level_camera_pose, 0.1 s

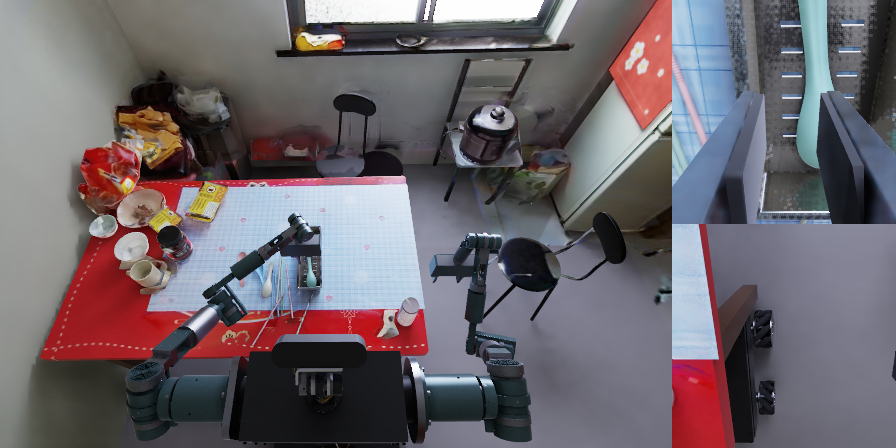R 374 1196 518, -2 100 1, 100 2 -1, 80. L -158 1231 617, 0 100 -3, 100 0 1, 18. Camera 1320, -2 84 54, 100 2 0
R593799380498600501600502499080 L461808404500600497600500501018

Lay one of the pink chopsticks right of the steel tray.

L459808402500600497600500499017
